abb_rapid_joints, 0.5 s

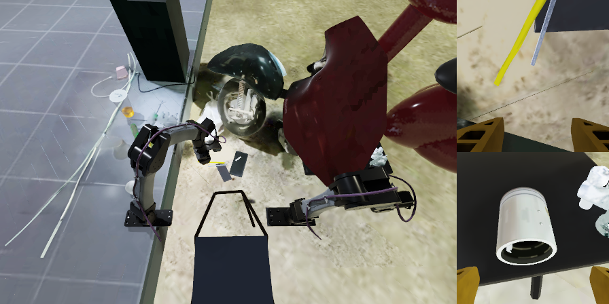R joints -86 98 45 -10 -60 -61, 165 -626 90, 88 -17 -44, -18 -98 3, 78. L joints -34 121 80 -49 5 34, 302 90 -1, -7 -6 -100, -92 -38 8, 46. Camera -136 -27 896, 46 -1 -89, -2 -100 1
T_ROB_R: MoveAbsJ [-86.0,98.0,45.5,-9.5,-60.0,-60.6], vmax, fine, tool0;
T_ROB_R: g_MoveTo 77.9;
T_ROB_L: MoveAbsJ [-33.8,121.2,79.6,-49.5,4.9,33.9], vmax, fine, tool0;
T_ROB_L: g_MoveTo 46.3;

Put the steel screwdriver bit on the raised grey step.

T_ROB_R: g_MoveTo 78.3;
T_ROB_L: MoveAbsJ [-38.4,127.1,82.0,-45.2,0.0,44.3], vmax, fine, tool0;
T_ROB_L: g_MoveTo 21.5;
